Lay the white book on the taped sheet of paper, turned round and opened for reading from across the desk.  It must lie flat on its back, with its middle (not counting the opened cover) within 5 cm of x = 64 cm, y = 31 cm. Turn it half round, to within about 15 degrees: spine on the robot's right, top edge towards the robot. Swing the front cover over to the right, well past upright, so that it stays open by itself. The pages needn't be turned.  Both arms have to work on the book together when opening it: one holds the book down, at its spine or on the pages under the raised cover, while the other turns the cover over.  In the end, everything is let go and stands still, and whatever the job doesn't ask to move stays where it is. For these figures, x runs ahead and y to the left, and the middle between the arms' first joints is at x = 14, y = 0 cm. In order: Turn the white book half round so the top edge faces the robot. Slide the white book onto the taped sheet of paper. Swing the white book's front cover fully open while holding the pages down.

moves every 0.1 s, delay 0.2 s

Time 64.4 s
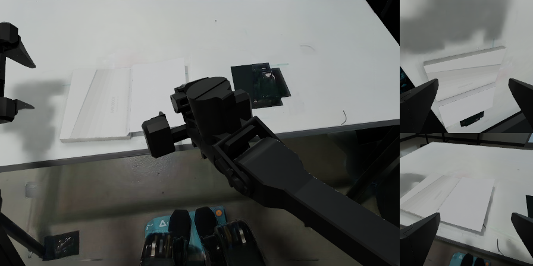C555 R498620353462545581590500543086 L421627371531587539491462592086

done
